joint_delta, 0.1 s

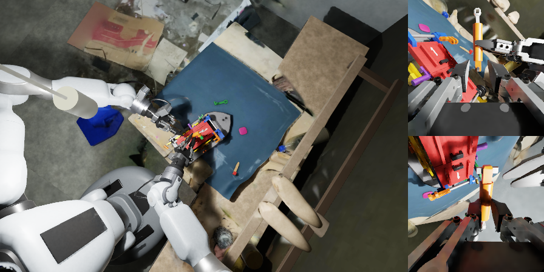R joints 13 63 -86 111 -67 -36 -47, 498 85 169, 75 44 -49, -16 84 51, 17. L joints 15 -25 54 -90 -93 1 40, 470 128 162, 36 -90 -23, -64 -42 64, 31. Camera 463 -40 1087, 8 11 -99, 81 -59 0

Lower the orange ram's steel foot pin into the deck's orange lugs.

R495498508498497503498483 L500500500500500500500499
